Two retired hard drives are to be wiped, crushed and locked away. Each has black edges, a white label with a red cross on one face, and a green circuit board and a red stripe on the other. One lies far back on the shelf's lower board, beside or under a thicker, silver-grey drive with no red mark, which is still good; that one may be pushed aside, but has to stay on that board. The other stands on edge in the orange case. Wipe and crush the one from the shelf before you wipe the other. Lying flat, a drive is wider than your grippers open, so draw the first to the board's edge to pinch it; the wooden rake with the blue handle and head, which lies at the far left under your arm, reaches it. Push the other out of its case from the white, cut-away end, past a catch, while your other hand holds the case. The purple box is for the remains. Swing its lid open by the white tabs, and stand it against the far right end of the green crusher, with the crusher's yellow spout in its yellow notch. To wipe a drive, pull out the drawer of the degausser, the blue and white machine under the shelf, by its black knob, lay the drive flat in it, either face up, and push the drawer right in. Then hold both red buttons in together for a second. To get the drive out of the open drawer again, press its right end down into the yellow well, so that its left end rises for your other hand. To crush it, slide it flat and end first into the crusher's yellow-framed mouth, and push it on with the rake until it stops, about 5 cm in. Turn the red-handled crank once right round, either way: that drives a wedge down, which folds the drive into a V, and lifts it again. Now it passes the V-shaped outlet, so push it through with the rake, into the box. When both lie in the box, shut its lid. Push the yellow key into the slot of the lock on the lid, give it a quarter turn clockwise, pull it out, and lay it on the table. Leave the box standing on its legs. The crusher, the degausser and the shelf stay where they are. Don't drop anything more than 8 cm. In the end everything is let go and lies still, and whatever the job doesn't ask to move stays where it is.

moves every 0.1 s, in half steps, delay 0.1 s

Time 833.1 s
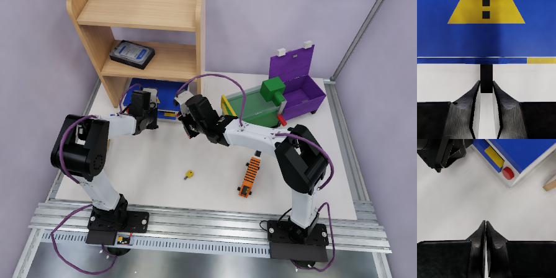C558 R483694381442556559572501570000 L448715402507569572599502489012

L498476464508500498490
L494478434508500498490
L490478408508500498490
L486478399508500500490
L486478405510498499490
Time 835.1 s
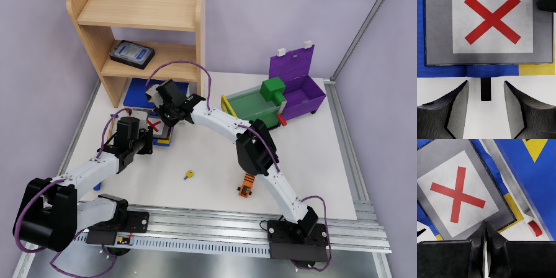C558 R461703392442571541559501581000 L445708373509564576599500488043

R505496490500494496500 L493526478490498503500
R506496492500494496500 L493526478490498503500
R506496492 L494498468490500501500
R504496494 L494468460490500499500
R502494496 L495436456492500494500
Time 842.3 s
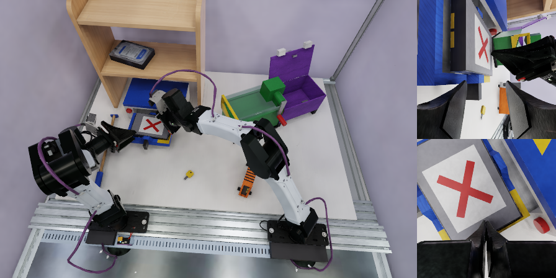C558 R462704389436562545557499582000 L433697377561518577535407494048

R534602458478498475500
R532598458479498477500
R526588462481498479500
R526588462481496479500
R526588462479496479500 L501502514496500498500
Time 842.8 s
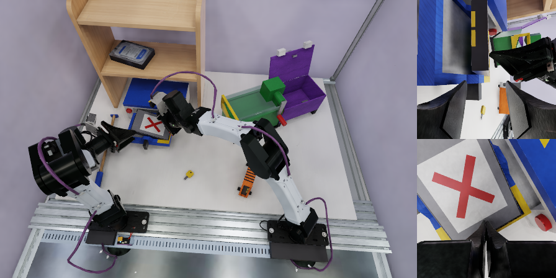C558 R463705388437563545557499582000 L433697377561518577536407494048

R526588462479498479500 L500506528494500496500
R526588462481496479500 L507506544494500496500
R526586462481496479500 L513504551
R526588462481496479500 L523500553
R526588462479496479500 L523496555
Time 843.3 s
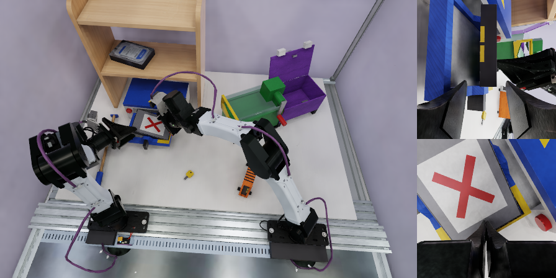C558 R463705388437563545557499582000 L433699382561520577535406497048

R526586462479498479500 L516492539
R526588462479496477500 L509492523
R526588462479496477500 L507496510500498500460
R526588462479496479500 L506498506500500498460
R526588462479496479500 L508498504500500498463
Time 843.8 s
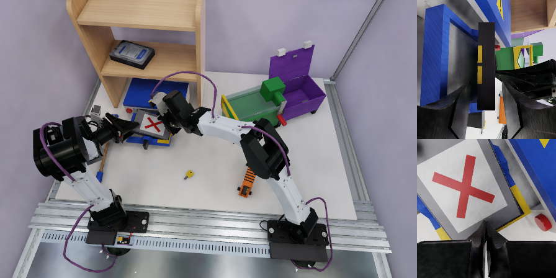C558 R463705388437563545557499582000 L434699388560520577535406497029

R526586462479496479500 L510498503500502498482
R526586462479496479500 L508498504500500500482
R526588462479496479500 L508498504500500500482
R530558460479496479500 L508498504
R533528456479496479500 L508498502
R535500454479496479500 L508498502
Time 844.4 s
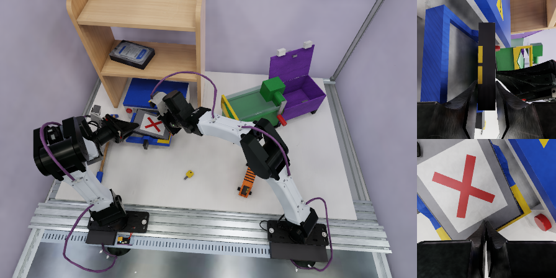C558 R463705388437563545557499582000 L434699388560519578535406496020

R533494456481496479500 L508498502
R537466458485496485500 L506500500
R540438462491498491500 L504500498
R548412465494498494500 L504500496
R533402482 L504500496
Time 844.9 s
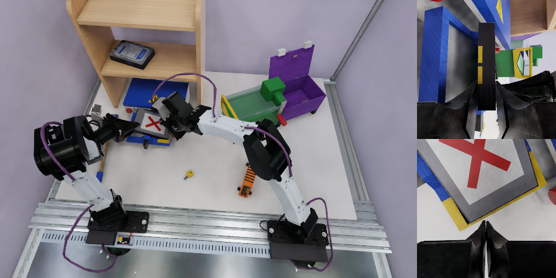C558 R470707380446576536556501583000 L435698389559519578535406497020

R533380490509500511500 L504488496
R539378490513500513500 L504474496
R551380485511502513500 L504462496
R538392496513502513500 L504462496
R548404503515504515500 L502452494504506496490
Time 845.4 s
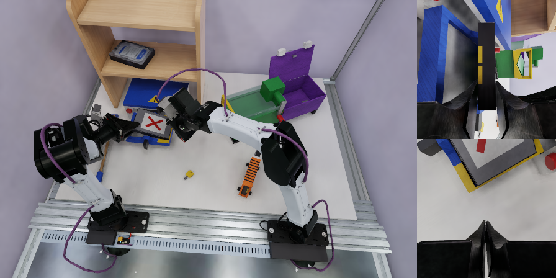C558 R478696372447578533556502583000 L435698389558521578535406499020

R560422504517508515500 L500444494504506494490
R580434503517510515500 L500434494506506492490
R559428520519510519500 L498436496507506492490
R554420535526512524500 L499430488507506484490
R556426539528514524500 L499428478504506474490
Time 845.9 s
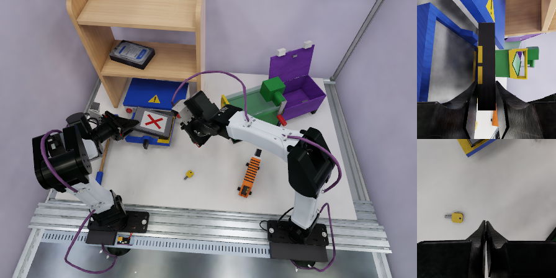C558 R492691365449579534558502581000 L436693388558522579534406501020

R574440530527516522500 L498420468504506468490
R556438533527514522500 L498426468506508472490
R556432537530514524500 L516428469509502475490
R556432539532514524500 L538430472509496479490
R574440534529516522500 L556426473509492481490
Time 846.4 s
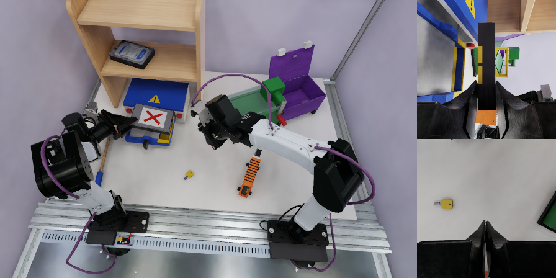C558 R505690362448575541563502577000 L437685385560515579520402503020

R558440537529514518500 L545432483509492485490
R556436537531512520514 L542434495509484489490
R560440536531510520506 L540442506507476492490
R580450531529512518505 L554444505506472492490
R564446534529510516500 L542452503506476494490
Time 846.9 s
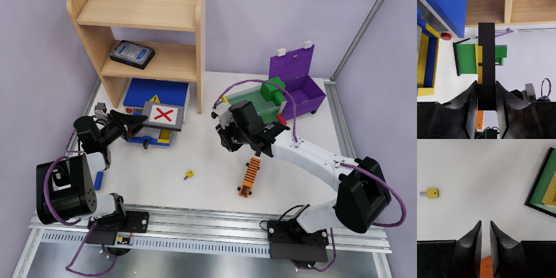C558 R520689361449570549570501571007 L450677381558510581515401501020

R558446537531510516505 L537462510504470492490
R558452539531508516506 L535474516502464492490
R578462537531512516505 L547478517502460492490
R565458540531510514500 L535472514506466492490
R561456542533508514508 L525472519509462491490
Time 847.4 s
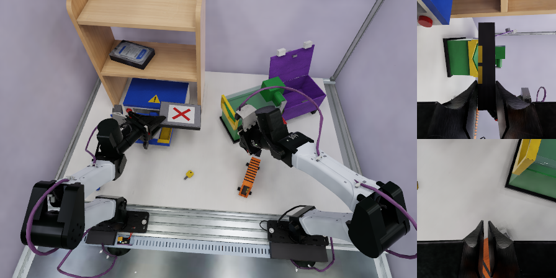C558 R536690361451566557577502564005 L466675379553512584516401505020

R559458548533506514508 L522476525513458489490
R577468549533510514506 L534478524515456487490
R565462548533508510500 L527470520519464487490
R559462550535506510510 L522464527523462483490
R557462555537506510510 L520452531529460478490
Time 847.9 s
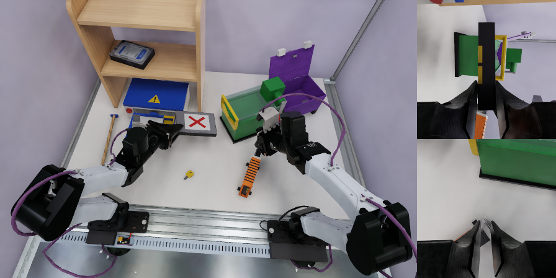C558 R550692363454561565583503556014 L479684377543521588521403513020

R574472560537508510508 L530452534532458474490
R566468556535508508500 L526442526532466472490
R562462558538506506511 L526432530534466468490
R562464562538504506511 L528422536536462464490
R574474564538508506508 L540422540536460462490
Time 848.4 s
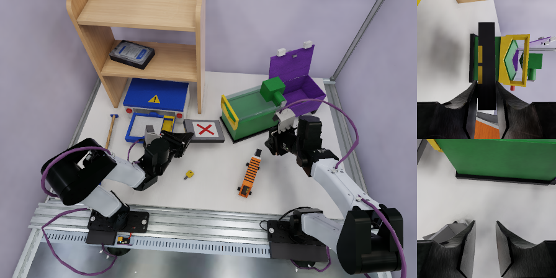C558 R561695366456554572587505549029 L487696376531524592527405515020

R570474560534508502500 L542420534534468460490
R558470557534504500512 L518404535532474458490
R549462555534502498512 L494394538530476458490
R549464551534502498509 L486396537528478460490
R551468545530504498500 L490404533526482462490
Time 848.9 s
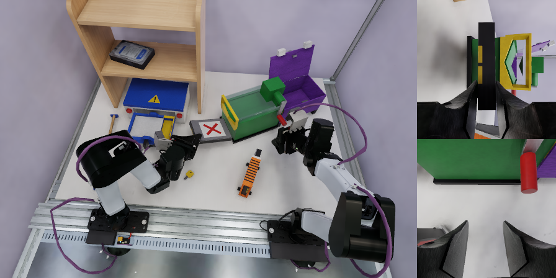C558 R572699371459548578590507543045 L494698376523518596525404512020

R543466541530502496500 L492410531524486464490
R536464540528500494500 L496414528522488467490
R534464538528500494500 L497424522518492469490
R534466536526500494500 L497438516515494475490
R536466534526502494500 L493456510511496483490
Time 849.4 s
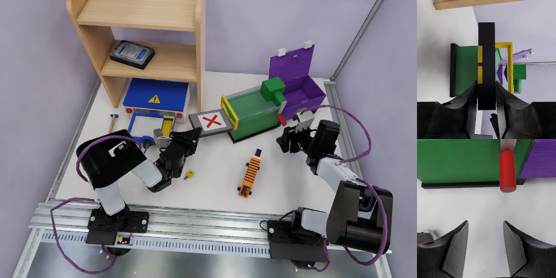C558 R576700374460544581591507541046 L494691379520510598516401507020

R536468534524502493500 L496468504509498487490
R530466532524502493500 L500476502506500492490
R526466530522500493500 L502484500504502496490
R524464527522500493500 L504494498
R522464525522500493500 L502498498
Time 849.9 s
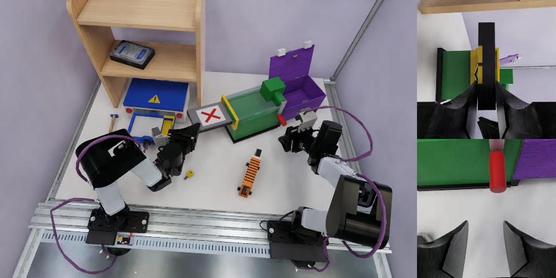C558 R578701375461542582592507540046 L493686380518504598509400503020

R522464525521500491500
R522464525519500491500
R519468523518500493500 L502504498
R513472519514500493500 L502506498
R507478516512498495500 L502506498
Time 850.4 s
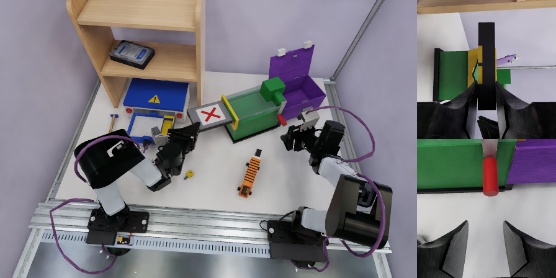C558 R580699377462539584592504540046 L492685380518503598508400502020

R503484512508498498500 L502506498
R502488508 L502506498
R502492506 L502508498
R502494504 L500508500
R502494504 L500508500
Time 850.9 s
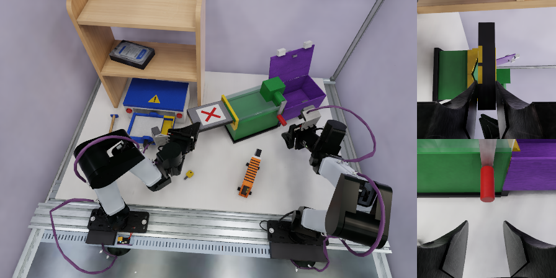C558 R581697378462536585591500541046 L493685380518503598508400502020

R500498500 L500506500
L500506500
R500504498 L498504500
R500504498
R500504498
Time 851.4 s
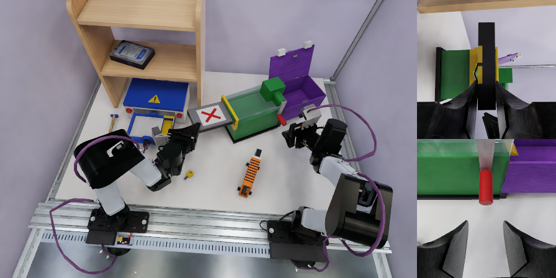C558 R581696379462535586591500541046 L493686380518504598509400503020

R500504498
R500504498
R500504498
R500504498
R500504498
R500504498
hold
L506502498498496494490
L512504497497494490490
L514504497495492488490
L518504501495492490490
L524504505498496492490
L524506507498498496490
L524510507
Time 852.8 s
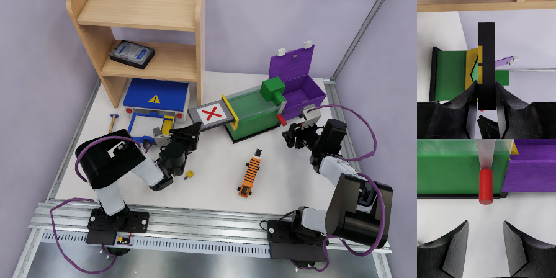C558 R581696378462535585591500541046 L494685381516504599505400503020

L524510505
L526508504
L528510504
L530506504
L528506506
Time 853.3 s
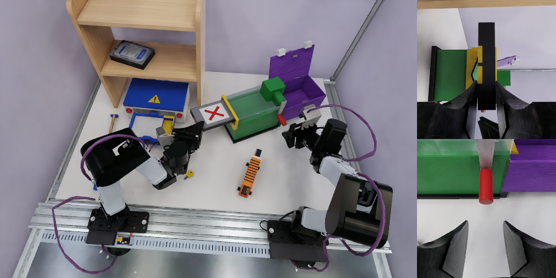C558 R581696378462535585591500541046 L497685382516504599506400503020

L520506503
L514506501
L512506499
L512506499
L512506499
L512506499
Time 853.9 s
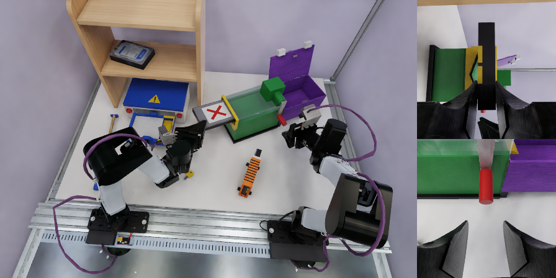C558 R581696378462535585591500541046 L498685383516504599506400503020

L510506497
L506506498
L502504498
hold
hold
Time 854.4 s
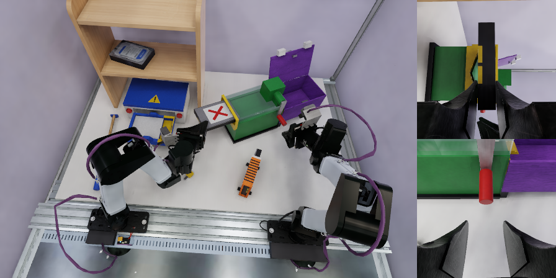C558 R581696378462535585591500541046 L500686383515505599505400504020

hold
hold
L518502507
L537504516500500498490
L551504521
L557506523
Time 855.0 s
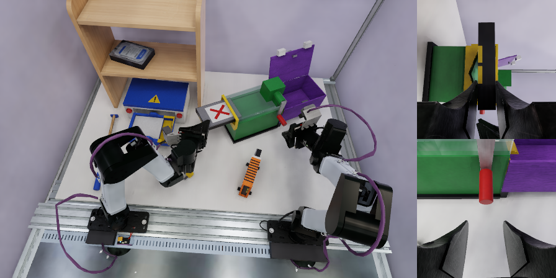C558 R581696378462535585591500541046 L503686384515504599504400504020

L553506521500500498490
L551506523
L551508523502498498490
L551508523
L535508514
